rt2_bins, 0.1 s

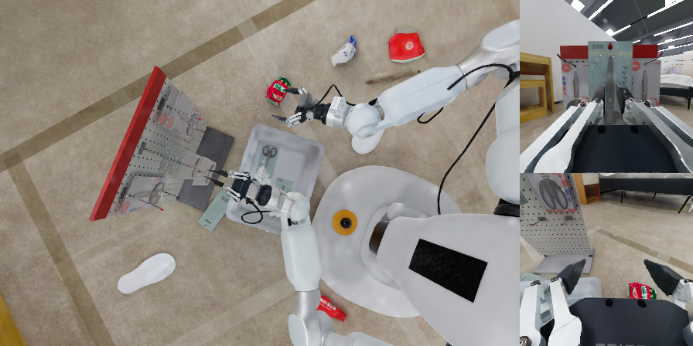R 508 -304 312, 91 0 -42, 0 -100 -1, 95. L 607 11 462, 94 0 35, 1 -100 -1, 18. Camera 465 -18 1184, 1 -4 -100, -93 -37 0

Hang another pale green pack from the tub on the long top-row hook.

0 128 128 128 128 128 128 1 130 128 128 128 128 128 241
